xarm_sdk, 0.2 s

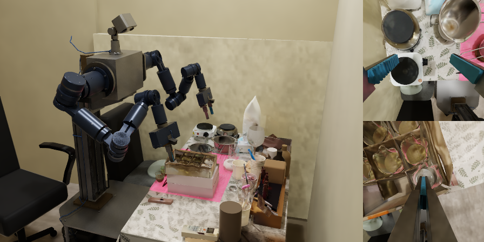R 399 -219 164, 30 -7 -95, -24 -97 -1, 0. L 397 427 174, 30 0 -95, 0 -100 0, 91. Camera 959 -1611 900, -32 88 -34, 94 35 0
right.set_servo_cartesian([398.7, -218.9, 163.5, -179.5, -17.8, -14.2])
right.set_gripper_position(0)
left.set_servo_cartesian([397.2, 427.2, 174.0, -180.0, -17.5, -0.2])
left.set_gripper_position(845)

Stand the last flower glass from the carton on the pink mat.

right.set_servo_cartesian([399.0, -218.6, 157.3, -179.6, -11.7, -14.2])
left.set_servo_cartesian([396.3, 425.6, 172.1, -180.0, -17.5, -0.2])
left.set_gripper_position(844)
